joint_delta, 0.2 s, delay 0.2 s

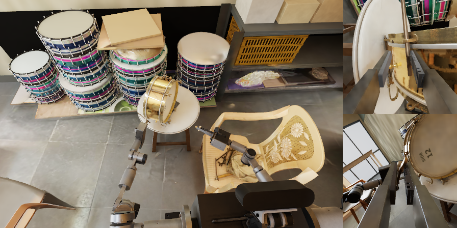R joints 121 -92 -110 -57 105 39 -65, 532 23 362, 55 84 2, 72 -46 -53, 8. L joints -105 -81 112 -64 -11 5 -86, 696 343 195, 91 -25 -33, 29 -20 94, 25. Camera -46 230 1328, 58 -4 -81, -7 -100 1

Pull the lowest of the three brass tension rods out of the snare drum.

R500500500500500500500492 L497511490467509569490501
